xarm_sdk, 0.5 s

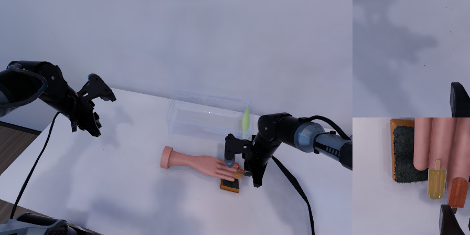R 328 -136 56, 0 1 -100, 100 5 0, 18. L 271 331 192, 31 -1 -95, -50 -85 -16, 15. Camera 2 5 603, 65 19 -74, 28 -96 0
right.set_servo_cartesian([328.5, -135.6, 56.0, -179.8, -0.4, 92.6])
right.set_gripper_position(150)
left.set_servo_cartesian([270.9, 330.6, 192.0, -170.6, -15.3, -33.2])
left.set_gripper_position(128)

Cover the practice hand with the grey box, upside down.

right.set_servo_cartesian([353.8, -143.8, 116.3, -179.9, -7.6, 88.4])
right.set_gripper_position(41)
left.set_servo_cartesian([320.0, 290.0, 167.1, -184.2, -19.3, -39.0])
left.set_gripper_position(126)
